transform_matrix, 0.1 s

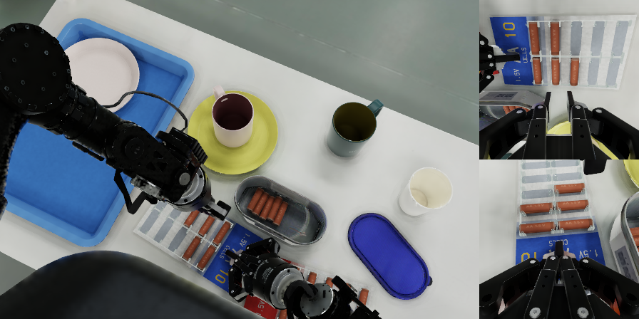R 240 51 17, 15 69 -71, 98 -21 0, 0. L 292 133 78, 8 -12 -99, 12 99 -11, 23. Camera 112 -23 1000, 30 14 -95, 42 -91 0
right matrix: 0.151 0.977 0.150 0.240 0.692 -0.213 0.689 0.051 0.706 0.000 -0.709 0.017; gripper: 0.000
left matrix: -0.989 0.123 0.076 0.292 0.114 0.986 -0.118 0.133 -0.090 -0.108 -0.990 0.078; gripper: 0.023

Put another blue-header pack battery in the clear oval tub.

right matrix: 0.151 0.977 0.150 0.240 0.693 -0.213 0.689 0.051 0.705 0.000 -0.709 0.017
left matrix: -0.989 0.133 0.069 0.281 0.126 0.988 -0.094 0.155 -0.081 -0.084 -0.993 0.039; gripper: 0.024
